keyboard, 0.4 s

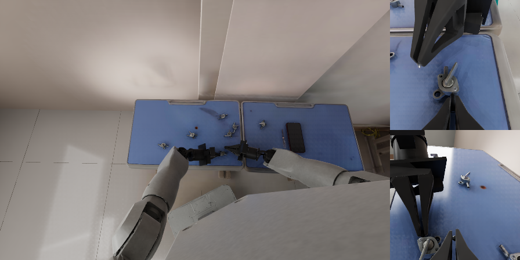R 163 937 247, -93 23 28, 25 -14 96, 4. L 117 969 218, 89 45 9, 6 9 -99, 5. Base. Head -26 70. Camera 975, 0 94 34, 100 0 0

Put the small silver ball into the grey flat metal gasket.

R> d2 f1 s6 x4 L> x2
